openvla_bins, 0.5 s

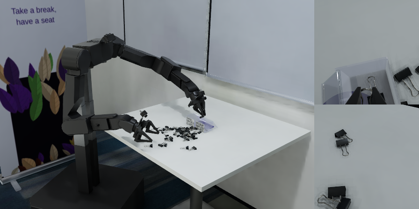R -17 161 1696, 88 43 -18, -34 32 -88, 99. L 266 55 1915, 38 85 -38, -90 25 -34, 10. Camera 802, 0 -94 -34

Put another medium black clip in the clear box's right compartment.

128 128 128 128 128 128 253 126 129 126 128 128 128 0
